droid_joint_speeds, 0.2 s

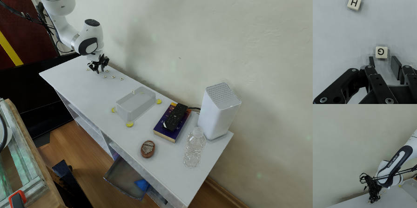R joints 7 60 20 -103 2 168 108, 560 336 20, 2 35 -94, 100 -7 0, 33. Camera 191 -573 577, 50 51 -70, 70 -72 -3

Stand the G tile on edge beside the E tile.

[-0.01, 0.00, 0.00, 0.00, 0.00, 0.00, 0.00, 0.63]
